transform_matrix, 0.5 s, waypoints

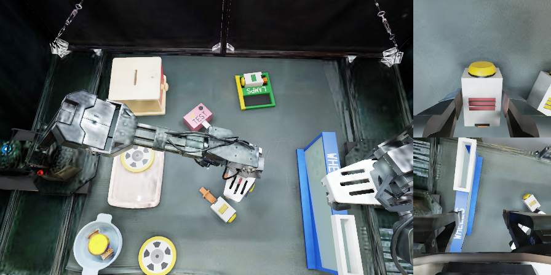R -125 -218 311, -17 -3 -98, -17 99 0, 57. L -47 -62 43, 0 -2 -100, -92 40 -1, 40. Camera -201 28 784, 36 2 -93, 4 -100 -1
right matrix: -0.971 -0.166 -0.174 -0.125 -0.163 0.986 -0.029 -0.218 0.176 0.000 -0.984 0.311; gripper: 0.057
left matrix: -0.399 -0.917 0.000 -0.047 -0.917 0.399 -0.018 -0.062 0.016 -0.007 -1.000 0.043; gripper: 0.040

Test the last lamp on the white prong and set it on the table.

right matrix: -0.971 -0.165 -0.172 -0.124 -0.162 0.986 -0.029 -0.218 0.175 -0.001 -0.985 0.311
left matrix: -0.410 -0.912 -0.017 -0.064 -0.912 0.410 -0.008 -0.061 0.014 0.013 -1.000 0.030; gripper: 0.000
